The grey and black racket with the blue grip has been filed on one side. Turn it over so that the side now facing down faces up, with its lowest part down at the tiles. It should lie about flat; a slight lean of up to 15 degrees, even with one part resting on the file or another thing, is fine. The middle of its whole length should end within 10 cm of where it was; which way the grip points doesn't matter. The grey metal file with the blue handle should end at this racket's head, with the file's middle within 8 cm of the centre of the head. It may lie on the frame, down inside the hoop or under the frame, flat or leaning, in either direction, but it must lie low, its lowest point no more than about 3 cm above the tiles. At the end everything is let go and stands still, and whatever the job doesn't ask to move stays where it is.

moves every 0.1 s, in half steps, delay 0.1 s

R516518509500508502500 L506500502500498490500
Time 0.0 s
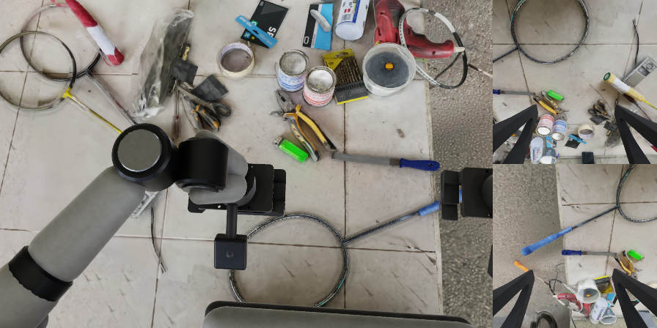C573 R573669278501600502400501509089e624611212 L486669283499600501400499506089e424610225

R527536519500516502500 L508500500501496480500
R551564530498530504492 L512500500501494466493e483488479
R555578534498536506492e496516498 L512502498499494458493e481490473
R553582534500538508490e494518500 L510502502499492456492
R549578532500536506495 L512504502499492456500
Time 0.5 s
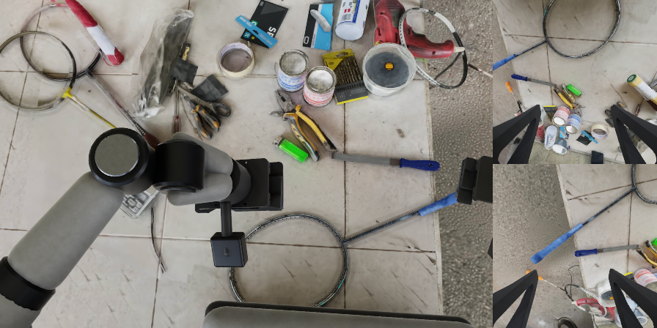C573 R585684284499600500405499532079e624615211 L491666285531595504405531502081e421611221

R543572535500538506492 L512510498497492458493
R537576531500538508500 L512508498497492458495
R527572527500538508492 L512506498499492456493
R527572525500538508496 L512506498499492456500
R521568525500538508493 L514510496497492456493
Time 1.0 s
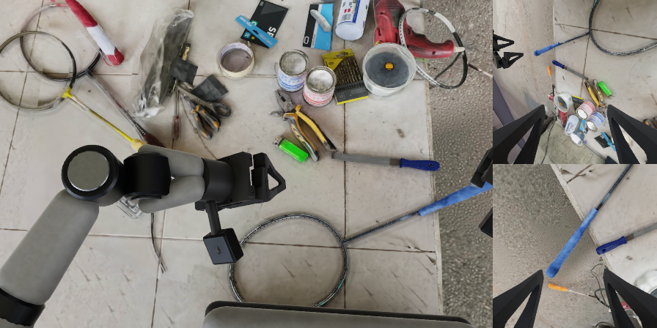C573 R596702291495600500421496561066e620624211 L496665286565575509425566496069e421620214

R519568523500538508495 L518506499500494454500
R511564520502536506500 L520504501500494452493
R509564518502538506500 L520502503500492452500
R501560516500538508500 L520500503500492452493
R502560514500538508500 L520500501500492452500
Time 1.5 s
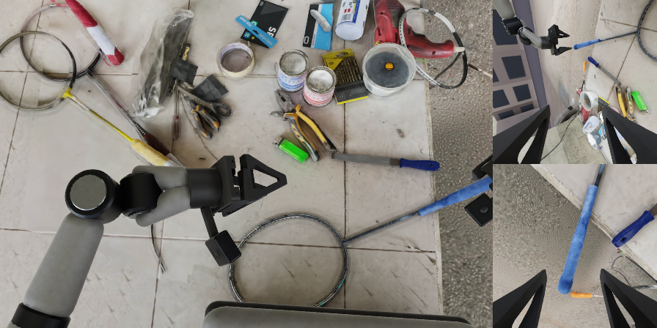C573 R601718295491600502445494583061e615634212 L501664288590542514459591494059e426635209

R496548512502532506500 L518500501499494460495
R492540510502526504500 L516500501499494466500
R492526508502518504500 L510500502501496478500
R494518508502514504500 L504502502501498484500
R498508506502508502500 L500504498500500494500
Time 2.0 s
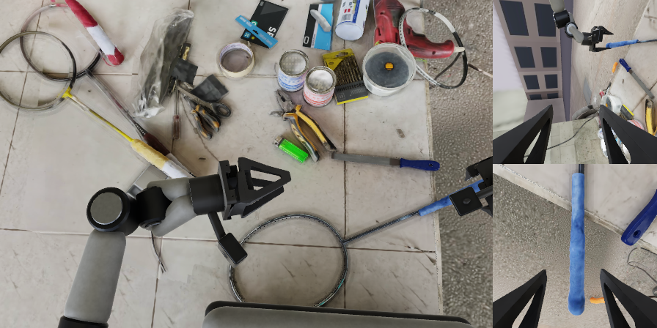C573 R601727296489599503463493592061e610639212 L504663288597517518484598493054e434647206

R498502506
R498500506
R498498506
R498498506
R498498506
R498498506
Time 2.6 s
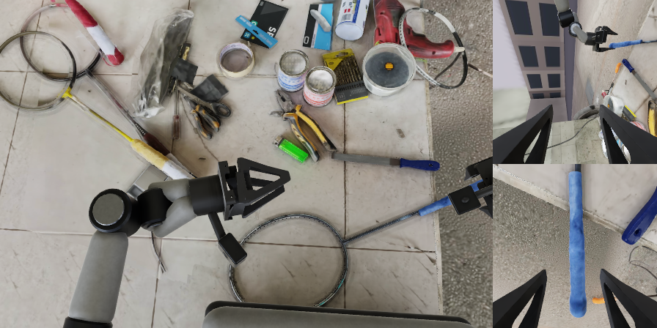C573 R601727296488599504464492593061e610640212 L504663289597516519485599492054e435648206

R498500504
hold
hold
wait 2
R500526502
R498552506
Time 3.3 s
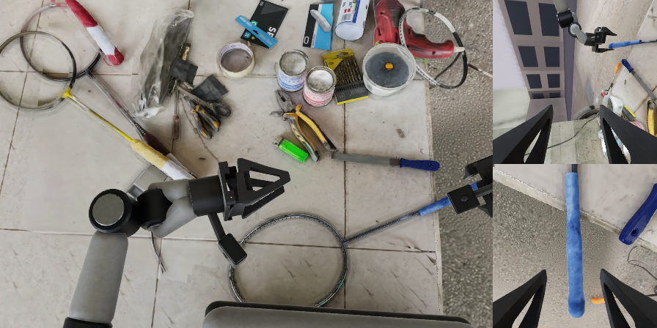C573 R601729297489599505465491593061e608641214 L504664289597516519485599492054e435648206

R490562504498500500489
R482554507500498502489
R485530516502498502484
R492516514502500502491
R494504512502498502492
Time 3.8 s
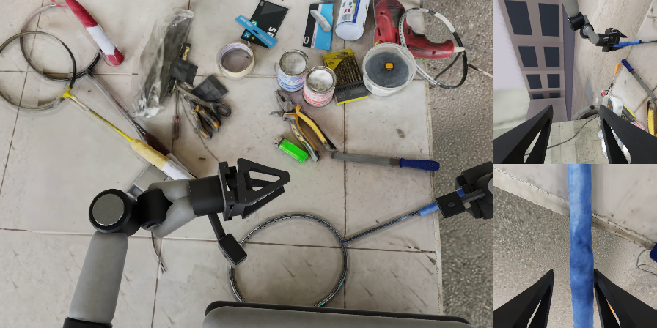C573 R600742297489599504466493594039e601643220 L504664288597516519485599492054e435648206

R494502506
R496500504500498500462
R498498504500500500464 Le494492502
R500496502500500500478 Le494492502
R498494504502500500479
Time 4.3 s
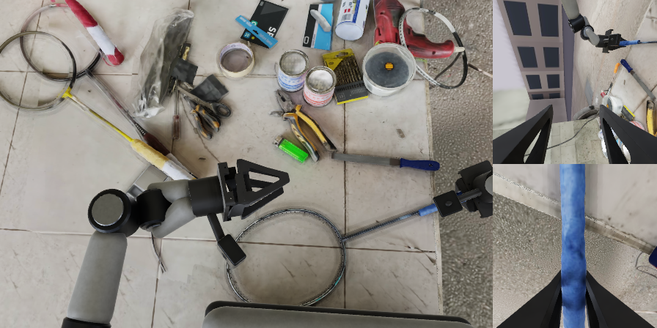C573 R600742297489599504465493593022e599643222 L503664288597517518484598493054e434647206

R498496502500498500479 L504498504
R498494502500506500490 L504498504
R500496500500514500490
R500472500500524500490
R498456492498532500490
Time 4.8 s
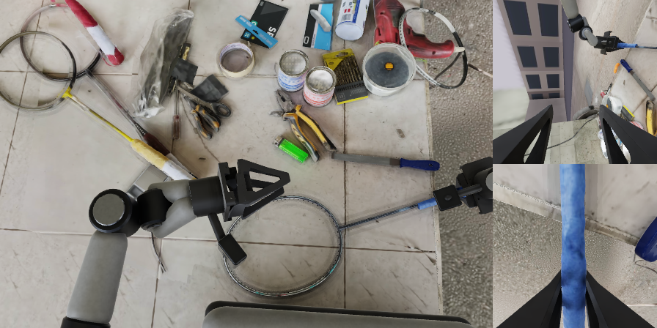C573 R599739300489599507476490596022e602644218 L504664288597517519484598492054e434647206

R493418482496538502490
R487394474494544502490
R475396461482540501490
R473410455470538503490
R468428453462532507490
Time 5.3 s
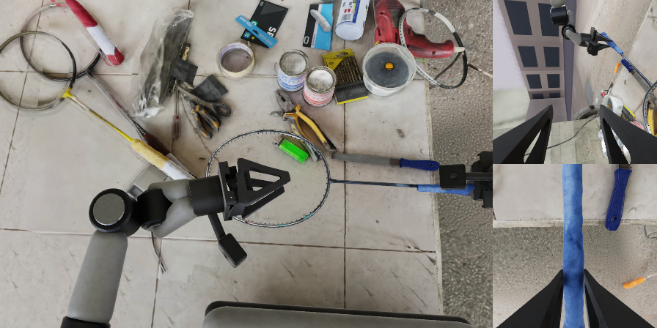C573 R595716294490599500513502599005e610643207 L504664288597517519485599492054e434647206

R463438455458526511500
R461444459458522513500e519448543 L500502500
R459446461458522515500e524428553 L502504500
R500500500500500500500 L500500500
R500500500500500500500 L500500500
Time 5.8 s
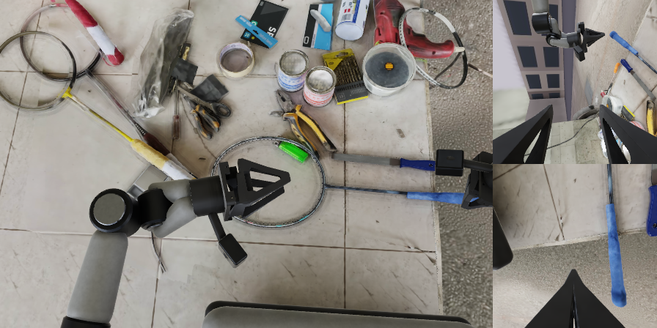C573 R588705287479595476527529592000e613636213 L504664288597517519484598492054e434647206

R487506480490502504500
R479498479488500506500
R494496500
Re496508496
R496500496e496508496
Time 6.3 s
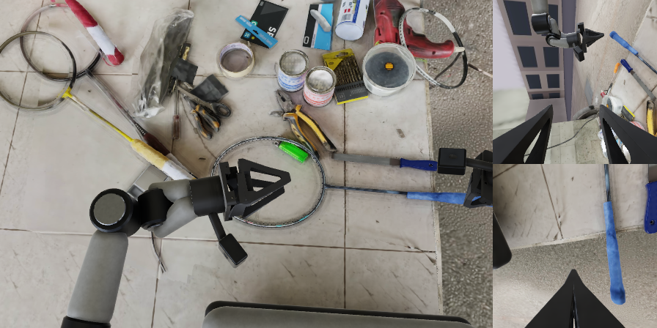C573 R587705286478594474529532590000e613635213 L504664288597517519484598492054e434647206

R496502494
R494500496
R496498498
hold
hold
